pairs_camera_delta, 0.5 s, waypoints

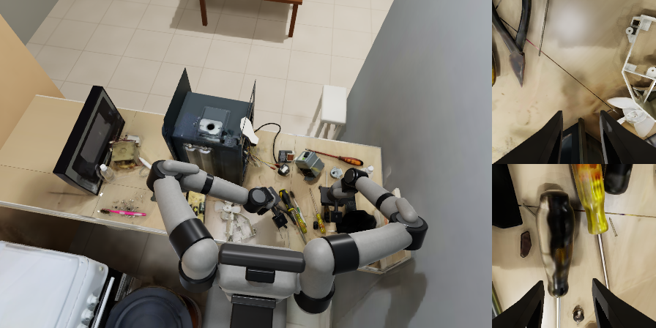R 340 164 1256, -3 47 88, -100 -6 0, 39. L 63 165 1181, -9 37 93, -82 50 -28, 30. Camera 1242, 2 -46 -89

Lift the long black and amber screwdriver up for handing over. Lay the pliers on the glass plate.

R: position x=+2 y=-1 z=-1 rotation rx=+1.0 ry=+0.7 rz=+0.3 grip=+1 | L: position x=+62 y=-10 z=+33 rotation rx=-1.1 ry=+2.5 rz=+3.7 grip=-1
